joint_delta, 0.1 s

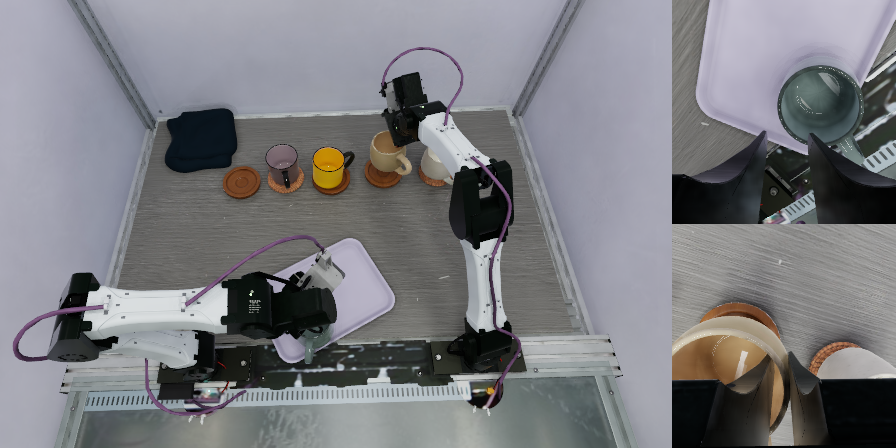R joints 15 130 115 -36 4 -7, 551 -176 114, 62 10 -77, 30 -95 12, 10. L joints -85 69 54 -56 -27 -33, 81 83 139, 48 -26 -84, -69 -70 -18, 34. Camera -174 -5 954, 49 1 -87, -3 -100 -2

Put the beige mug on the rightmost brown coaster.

R504480422568497502490 L560509443576510554501
